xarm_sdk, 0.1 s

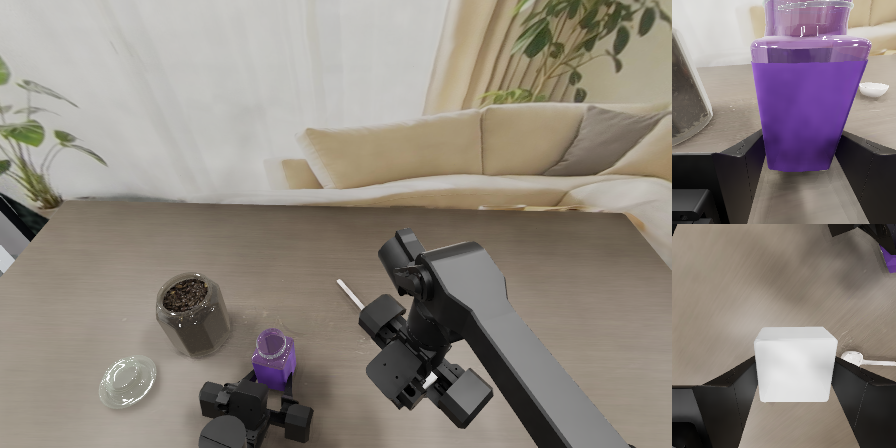R 334 -92 160, 0 0 -100, 74 67 0, 54. L 374 134 38, 95 -17 -26, -18 -98 0, 52. Camera 106 17 686, 72 2 -70, 5 -100 2
right.set_servo_cartesian([334.3, -92.5, 160.0, 179.8, -0.2, 132.3])
right.set_gripper_position(531)
left.set_servo_cartesian([373.9, 133.6, 38.2, -179.3, -75.2, -11.0])
left.set_gripper_position(510)

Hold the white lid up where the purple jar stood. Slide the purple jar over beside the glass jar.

right.set_servo_cartesian([334.3, -92.5, 159.9, 179.8, -0.2, 132.3])
right.set_gripper_position(124)
left.set_servo_cartesian([388.4, 184.5, 37.9, -178.8, -75.2, -4.4])
left.set_gripper_position(110)
